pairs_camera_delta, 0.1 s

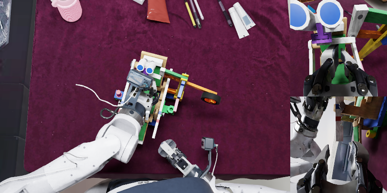R 57 150 1200, -71 -70 8, 4 8 100, 44. L 22 -48 1177, 41 -72 57, 91 40 -15, 2. Camera 1326, 0 -24 -97

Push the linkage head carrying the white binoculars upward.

R: position x=+0 y=+0 z=+0 rotation rx=+0.0 ry=+0.0 rz=+0.0 grip=-1 | L: position x=+3 y=-1 z=-8 rotation rx=+0.3 ry=-0.2 rz=+0.1 grip=-1
